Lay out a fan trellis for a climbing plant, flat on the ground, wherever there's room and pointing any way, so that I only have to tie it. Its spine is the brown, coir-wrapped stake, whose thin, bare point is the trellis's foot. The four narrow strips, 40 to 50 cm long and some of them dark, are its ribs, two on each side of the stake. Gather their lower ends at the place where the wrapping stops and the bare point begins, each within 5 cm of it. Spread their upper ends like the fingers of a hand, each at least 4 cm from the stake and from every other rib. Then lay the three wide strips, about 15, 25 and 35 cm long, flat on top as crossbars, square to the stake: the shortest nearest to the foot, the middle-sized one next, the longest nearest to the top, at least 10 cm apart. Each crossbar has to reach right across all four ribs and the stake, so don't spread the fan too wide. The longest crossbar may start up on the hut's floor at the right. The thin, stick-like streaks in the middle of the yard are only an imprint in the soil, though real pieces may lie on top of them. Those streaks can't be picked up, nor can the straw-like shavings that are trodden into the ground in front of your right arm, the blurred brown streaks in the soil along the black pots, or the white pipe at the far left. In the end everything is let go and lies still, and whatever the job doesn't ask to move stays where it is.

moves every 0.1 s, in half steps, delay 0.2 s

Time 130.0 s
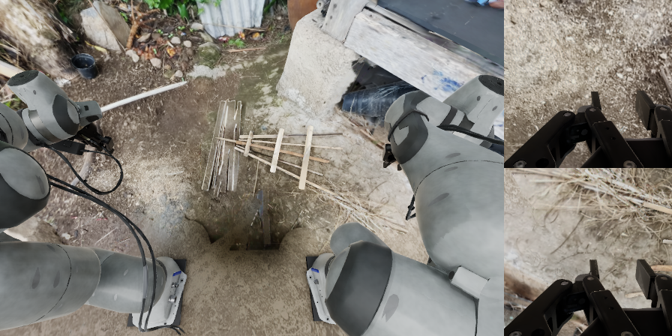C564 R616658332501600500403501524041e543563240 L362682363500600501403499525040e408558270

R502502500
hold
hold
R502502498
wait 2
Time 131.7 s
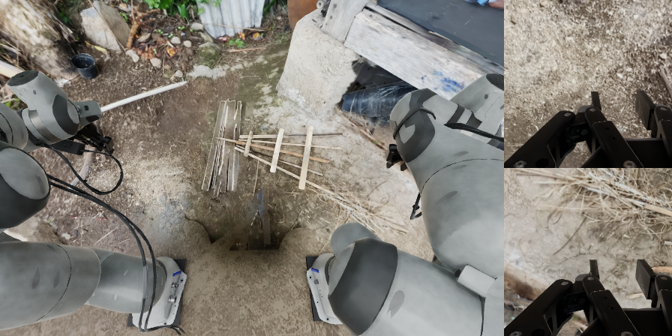C564 R617658331500600500403500524041e544562240 L362682363500600501403499525040e408558270

done
